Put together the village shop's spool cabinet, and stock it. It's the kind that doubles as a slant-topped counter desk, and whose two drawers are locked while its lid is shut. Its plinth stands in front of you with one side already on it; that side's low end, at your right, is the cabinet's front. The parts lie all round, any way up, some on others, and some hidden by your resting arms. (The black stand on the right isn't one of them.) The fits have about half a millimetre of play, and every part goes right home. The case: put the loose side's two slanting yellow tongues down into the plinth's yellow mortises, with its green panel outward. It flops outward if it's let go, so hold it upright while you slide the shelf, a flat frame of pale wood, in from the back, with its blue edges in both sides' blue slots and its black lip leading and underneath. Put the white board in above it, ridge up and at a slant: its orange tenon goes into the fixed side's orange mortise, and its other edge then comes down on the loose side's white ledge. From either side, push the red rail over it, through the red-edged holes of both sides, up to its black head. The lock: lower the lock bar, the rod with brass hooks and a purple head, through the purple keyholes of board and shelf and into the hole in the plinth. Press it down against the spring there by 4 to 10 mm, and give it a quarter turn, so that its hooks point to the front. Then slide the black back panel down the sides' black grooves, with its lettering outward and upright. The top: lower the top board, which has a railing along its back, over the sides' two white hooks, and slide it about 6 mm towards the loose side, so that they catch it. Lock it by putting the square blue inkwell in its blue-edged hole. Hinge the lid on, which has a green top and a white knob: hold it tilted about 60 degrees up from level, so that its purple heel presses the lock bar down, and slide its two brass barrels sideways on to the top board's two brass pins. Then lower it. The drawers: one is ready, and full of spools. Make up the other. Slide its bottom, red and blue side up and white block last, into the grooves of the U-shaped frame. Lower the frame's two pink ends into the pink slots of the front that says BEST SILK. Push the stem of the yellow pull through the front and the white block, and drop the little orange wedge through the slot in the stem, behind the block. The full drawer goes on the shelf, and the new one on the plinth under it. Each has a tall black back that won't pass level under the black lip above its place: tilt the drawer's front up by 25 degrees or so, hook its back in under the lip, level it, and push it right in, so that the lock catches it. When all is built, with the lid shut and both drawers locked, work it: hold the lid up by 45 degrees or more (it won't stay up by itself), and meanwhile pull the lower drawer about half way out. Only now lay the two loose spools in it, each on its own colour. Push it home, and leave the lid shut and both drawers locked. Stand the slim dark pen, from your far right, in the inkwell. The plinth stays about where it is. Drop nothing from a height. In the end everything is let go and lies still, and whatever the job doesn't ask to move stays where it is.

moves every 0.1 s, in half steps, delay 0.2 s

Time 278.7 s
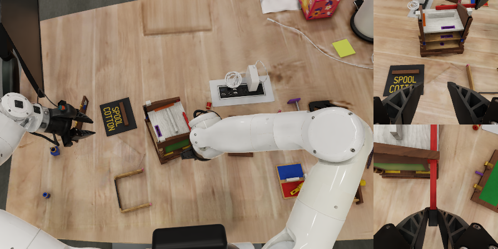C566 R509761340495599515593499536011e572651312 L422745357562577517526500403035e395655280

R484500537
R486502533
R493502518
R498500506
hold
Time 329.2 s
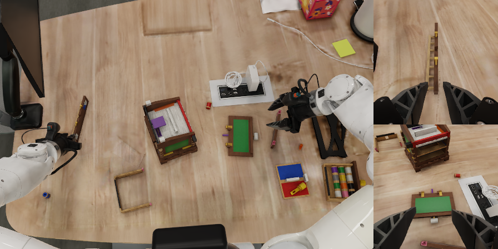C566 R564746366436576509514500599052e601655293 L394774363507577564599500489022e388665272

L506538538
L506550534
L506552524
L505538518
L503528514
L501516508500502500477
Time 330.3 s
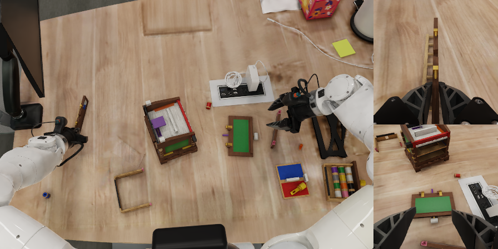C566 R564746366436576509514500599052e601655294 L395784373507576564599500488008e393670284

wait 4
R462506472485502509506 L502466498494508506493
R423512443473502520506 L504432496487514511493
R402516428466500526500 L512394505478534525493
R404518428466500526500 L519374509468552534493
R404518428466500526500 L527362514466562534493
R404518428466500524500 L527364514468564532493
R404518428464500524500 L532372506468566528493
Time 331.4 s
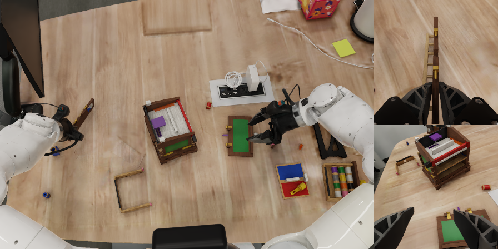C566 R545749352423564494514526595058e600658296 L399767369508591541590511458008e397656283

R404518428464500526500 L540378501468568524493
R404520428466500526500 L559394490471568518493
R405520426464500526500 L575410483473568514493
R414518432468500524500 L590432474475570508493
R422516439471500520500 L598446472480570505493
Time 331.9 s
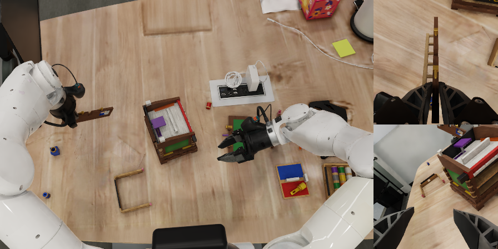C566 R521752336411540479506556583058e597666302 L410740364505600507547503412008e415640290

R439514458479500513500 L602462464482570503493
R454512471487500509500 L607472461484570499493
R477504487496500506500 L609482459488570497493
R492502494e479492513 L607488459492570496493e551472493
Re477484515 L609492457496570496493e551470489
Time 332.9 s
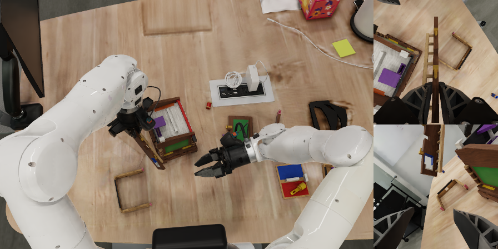C566 R505755325406523474497570571058e590673309 L462730344496599486429487431008e438628289

Re481486511 L601526456512570503493
L597540458514570503493
L579556463512564507493
L562564470511556509493
L542556477508540506493
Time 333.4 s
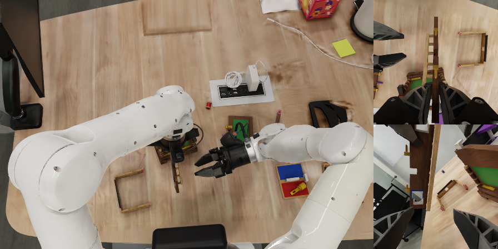C566 R505755325406523474497570571058e588671311 L488737335491600501402492484008e449625287

Re488492507 L529542480504530506493
Re488492507 L512522493502514504493
L506508496
hold
hold
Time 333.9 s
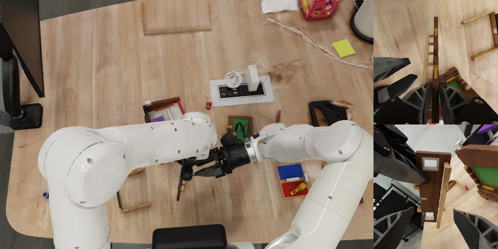C566 R505755325406523474497570571058e586671311 L496747331488599509401487511008e458628290

hold
R475506486496500498500
R451514475494500498500
R442512468494500500500
R448512473
R461508480
R471506484e469500514
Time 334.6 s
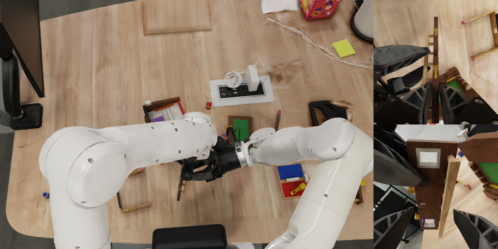C566 R497758322406524475500572570058e583671313 L496747331488599509401487511008e458628290

R483502491498498500460e477498511
R495502492498496498460
R500500498500500500460
R498500498500500500460
R498498498500500500460
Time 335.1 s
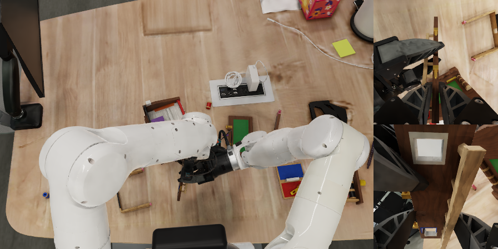C566 R492759320406524474499572569045e578672316 L496747331488599509401487511008e458628290

hold
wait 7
L500500500500500500514
L500500500500500500511
L500500500500500500508
hold
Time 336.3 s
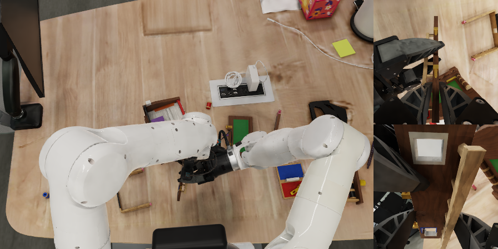C566 R492759319407524474499572569044e579672315 L496747331488599509401487511013e458627290

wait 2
L502470496
L506440494
L508434497
L508442501
L504468500
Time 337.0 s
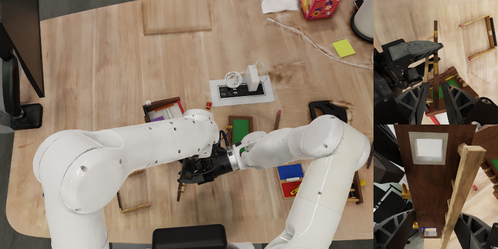C566 R492759319407524474499572569044e579671315 L497740330487599508402487511017e457625287

L502488502
hold
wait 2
L465486510493476490500
L433474520487450477500
R514476503518482495490 L406486536484432471500
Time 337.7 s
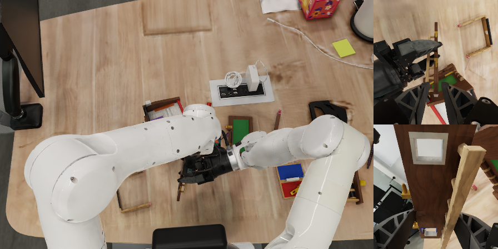C566 R492759319406524474499572569044e578670315 L497734330489599508401488508017e453623284

R530450508539466490490 L397506540482426469500
R537422520555454487490 L391520541482424469500
R541412521561446484490e470376464 L391524539482424467500
R538406530563446484490 L393526539482424467500
R538408534563446484490 L391526541480424467500
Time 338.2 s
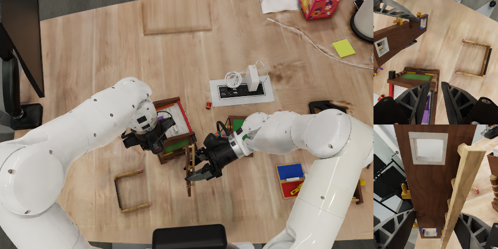C566 R498749320418540459483551584044e575657312 L473734338514599493414509450017e431627285

R527416550565446484490 L391526541480424469500
R514422567565446484490 L389528541480424469500
R489442581565446484490 L389528541482424469500
R472462592565444484490 L385530541482424469500
R458482594563444484490 L396530535482430471500
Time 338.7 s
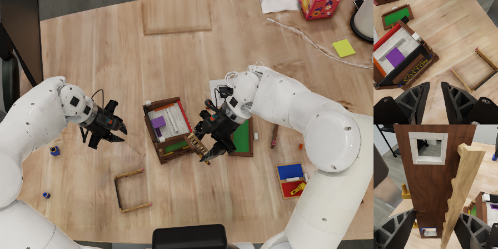C566 R506729332448575458444507583044e565634302 L446740349546589497468514406017e410639284

R452492593561446484490e428492499 L404528532484436473500
R442502587561444482490e428496497 L426522521487454481500
R435508580561444484490 L445520513491468487500
R426520565561444484490 L474512506494484494500
R422524557559444484490 L490506501498494498500
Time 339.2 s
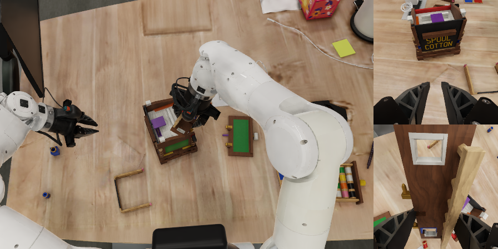C566 R496727357476597490410482541044e547630300 L425745357561577515522502402017e398651281

R416536535559444484490
R413544520559446484490
R424552505553448483490
R434556502547452483490e463526510
R464554496529470488490e494530528
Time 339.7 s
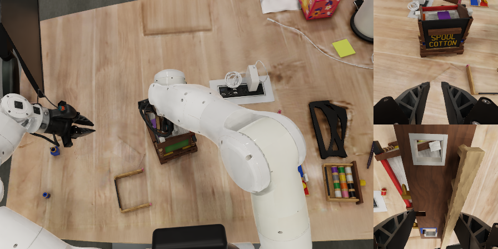C566 R475734370484592536402489484044e529631297 L422746357562577517526500403017e397653281

R479552487510484499490
R497528492502494500490
R500512494
hold
hold
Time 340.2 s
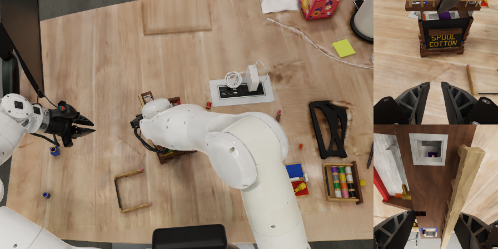C566 R469744370481585550407500464044e524636300 L422746357562577517526500404017e397653281

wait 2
R500504498
R500508496500500498490
R500512496
R500512498e524516526
R500506500e529514524
R494502496
R494498500
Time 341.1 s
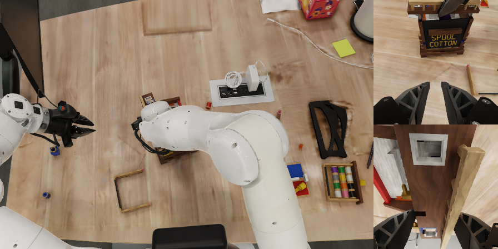C566 R469746370483585550407502464044e525637302 L422746357562577517526500404017e397653281

hold
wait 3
R498502498
R498504498
R498506498
R500508496e519512517
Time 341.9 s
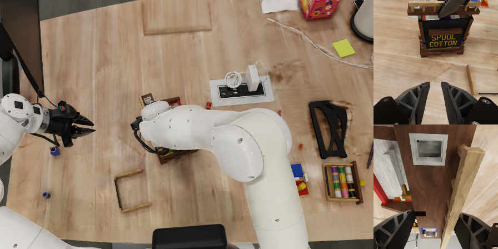C566 R469746370482585550407501464044e527638303 L422746357562577517526500404017e397653281

R500508498e523514519
R498510498
R498514498496498500490
R500512500494498500490
R500514500
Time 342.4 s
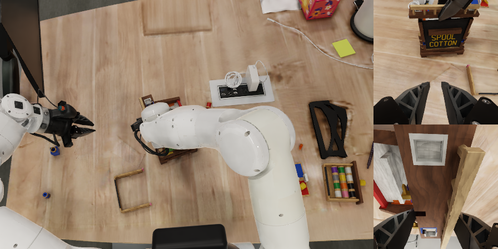C566 R468748369482585549407501464044e530640306 L422746357562577517526500404017e397653281

R500516498496500498490e511518517
R500512498e511514515
R500506498
hold
hold
